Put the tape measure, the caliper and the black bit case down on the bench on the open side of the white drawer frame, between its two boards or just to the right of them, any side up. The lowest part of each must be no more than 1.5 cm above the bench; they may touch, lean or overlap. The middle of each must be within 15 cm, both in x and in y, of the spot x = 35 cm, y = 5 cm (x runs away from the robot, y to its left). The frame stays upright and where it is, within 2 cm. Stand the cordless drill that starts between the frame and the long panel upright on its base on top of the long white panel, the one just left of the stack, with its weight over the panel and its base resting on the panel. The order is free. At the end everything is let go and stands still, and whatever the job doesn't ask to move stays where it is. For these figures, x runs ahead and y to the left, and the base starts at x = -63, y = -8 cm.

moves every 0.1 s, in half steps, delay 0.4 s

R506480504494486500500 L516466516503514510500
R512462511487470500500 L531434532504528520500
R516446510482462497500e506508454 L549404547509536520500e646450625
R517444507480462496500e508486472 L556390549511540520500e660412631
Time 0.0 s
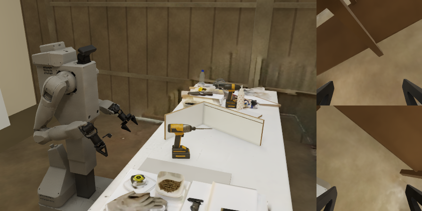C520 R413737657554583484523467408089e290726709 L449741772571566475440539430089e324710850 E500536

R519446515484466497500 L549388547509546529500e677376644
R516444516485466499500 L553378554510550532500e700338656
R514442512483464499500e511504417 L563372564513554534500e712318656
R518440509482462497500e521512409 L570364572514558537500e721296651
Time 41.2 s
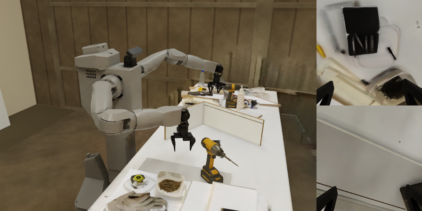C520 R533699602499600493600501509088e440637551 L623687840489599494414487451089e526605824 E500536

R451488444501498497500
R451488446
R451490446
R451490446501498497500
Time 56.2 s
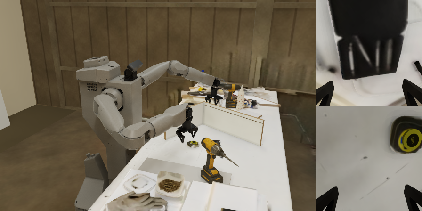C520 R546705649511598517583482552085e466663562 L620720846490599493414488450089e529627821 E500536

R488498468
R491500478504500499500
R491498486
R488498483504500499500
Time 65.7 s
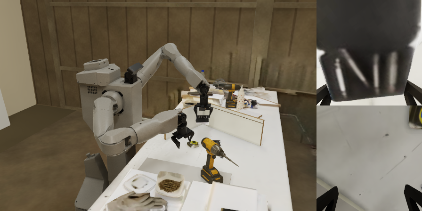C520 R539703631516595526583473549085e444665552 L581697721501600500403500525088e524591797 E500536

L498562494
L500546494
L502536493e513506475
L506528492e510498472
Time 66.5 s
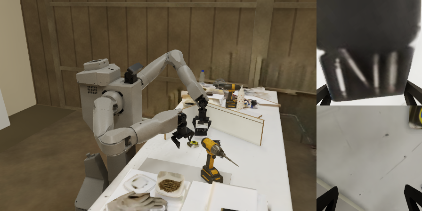C520 R539703631516595526583473549085e444665552 L579722721499600501403499524088e533603794 E500536

L506510492e502486472
L508506491
L508506491
L506508494
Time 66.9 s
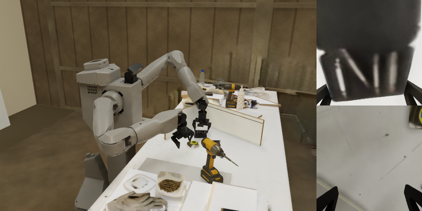C520 R539703631516595526583473549085e444665552 L579726721499600501403499525088e534603791 E500536

L506504494e500492481
L505504496e500492481
L504500494
L503498495
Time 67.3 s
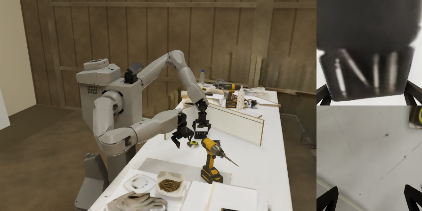C520 R539703631516595526583473549085e444665552 L579728721500600501403499525088e535602788 E500536

L503498497
hold
hold
hold
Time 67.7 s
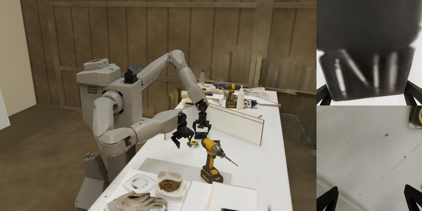C520 R539703631516595526583473549085e444665552 L580729720500600500403500525088e535601786 E500536

hold
L502500499498500501514
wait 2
Le498486480
L502494506e492480482
L503484510
L502458506
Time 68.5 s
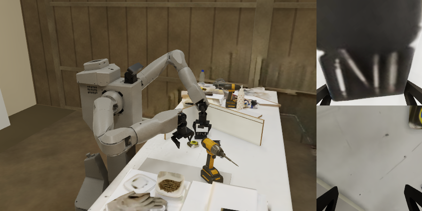C520 R539703631516595526583473549085e444665552 L580729720500600500403500525089e535600786 E500536

L501438510
L502412506
L503398501
L502392499
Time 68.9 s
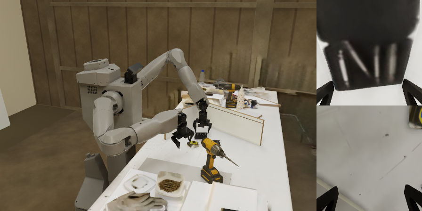C520 R539703631516595526583473549085e444665552 L581726721500600500403500525089e533597784 E500536

L502392499
L502436499
L503478501e491498511
L499508503e504510507
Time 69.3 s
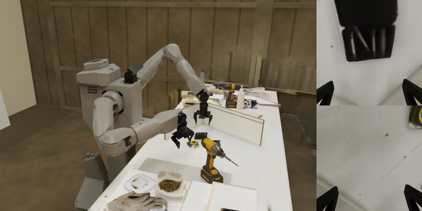C520 R539703631516595526583473549085e444665552 L581708722499600500403499525089e526588787 E500536

L495514504
L494512502
L494508502
L496506501
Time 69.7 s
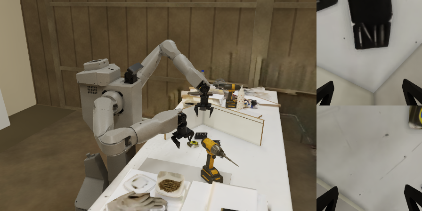C520 R539703631516595526583473549085e444665552 L582696722501600500403501525089e520582789 E500536

L498506501
L500504500
hold
hold
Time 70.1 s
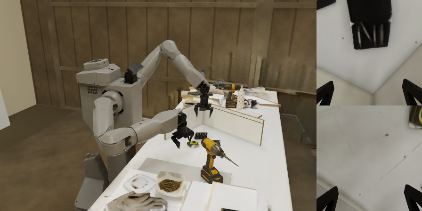C520 R539703631516595526583473549085e444665552 L582696722501600500403501525089e520583790 E500536

hold
hold
hold
hold
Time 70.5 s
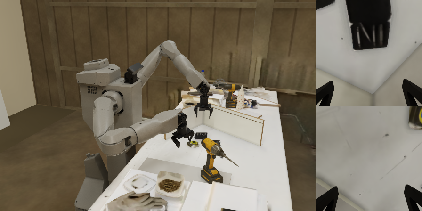C520 R539703631516595526583473549085e444665552 L581697722500600500403500525089e520583790 E500536

hold
hold
hold
hold
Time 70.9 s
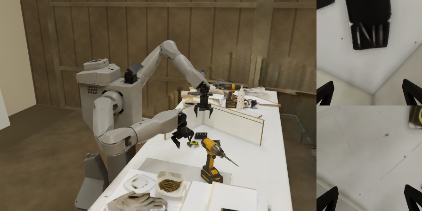C520 R539703631516595526583473549085e444665552 L581697722500600500403500525089e520583790 E500536

hold
hold
hold
hold
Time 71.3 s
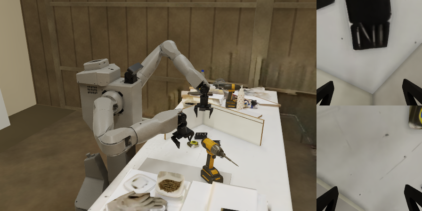C520 R539703631516595526583473549085e444665552 L581697722500600500403500525089e520583790 E500536

done
